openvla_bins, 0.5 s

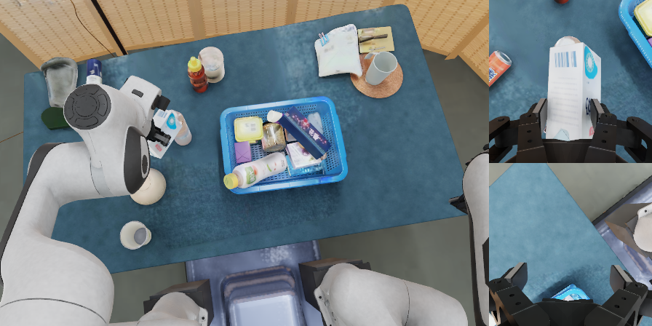R 450 42 687, 0 25 97, -52 83 -21, 85. L -224 -75 811, 1 2 100, 89 45 -2, 43. Camera 1044, 0 -26 -97

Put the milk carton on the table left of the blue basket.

128 128 128 128 128 128 255 85 128 142 141 97 102 66
